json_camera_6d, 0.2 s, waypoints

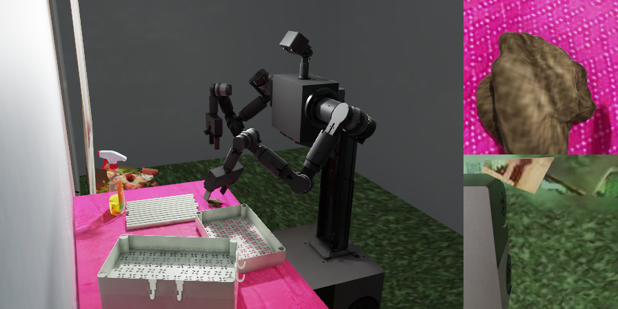R -93 -54 2312, 1 94 34, -34 -32 89, 86. L -72 167 1807, -35 70 62, 71 -24 66, 86. Camera 825, 0 -94 -34
{"right": {"position": [-0.093, -0.054, 2.312], "rotation": [-0.942, 0.118, -0.315, -0.336, -0.315, 0.887], "gripper": 0.086}, "left": {"position": [-0.072, 0.167, 1.807], "rotation": [-0.613, -0.673, 0.414, 0.710, -0.239, 0.663], "gripper": 0.086}}

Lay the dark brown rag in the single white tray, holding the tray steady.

{"right": {"position": [-0.093, -0.054, 2.312], "rotation": [-0.942, 0.118, -0.314, -0.335, -0.315, 0.888], "gripper": 0.086}, "left": {"position": [-0.072, 0.172, 1.808], "rotation": [-0.610, -0.678, 0.410, 0.709, -0.237, 0.664], "gripper": 0.086}}
